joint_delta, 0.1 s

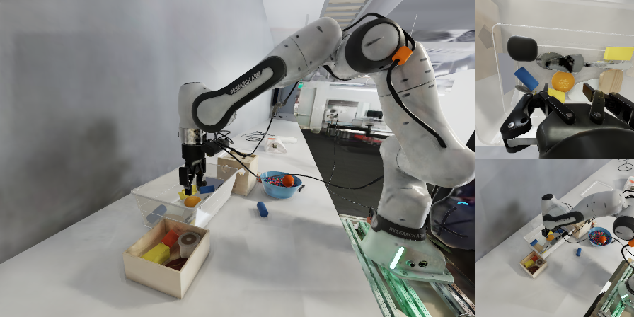R joints 5 26 1 -101 0 126 7, 646 76 63, -3 1 -100, 0 100 1, 75. Camera 358 622 366, 24 -93 -28, -96 -27 8

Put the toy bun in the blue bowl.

R509514492481495545562499
